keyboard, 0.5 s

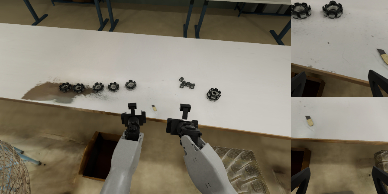R 164 643 320, 6 77 64, 99 1 -11, 89. L -74 744 441, -7 50 86, 100 0 8, 89. Base. Head 0 53. Camera 836, 0 80 60, 100 1 0

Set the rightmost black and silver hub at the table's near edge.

B 24 -5 0.0
